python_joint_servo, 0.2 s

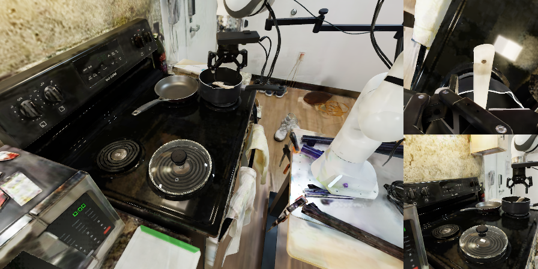R joints -14 -7 -2 -125 7 113 45, 471 -113 225, -7 12 -99, 89 46 -1, 85. Camera 332 580 608, 24 -67 -70, -94 -33 0
arm.servo_j([-0.248, -0.123, -0.038, -2.183, 0.115, 1.967, 0.785])
arm.gripper.move(0.085)

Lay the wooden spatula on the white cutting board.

arm.servo_j([-0.252, -0.137, -0.040, -2.238, 0.120, 2.015, 0.772])
arm.gripper.move(0.070)
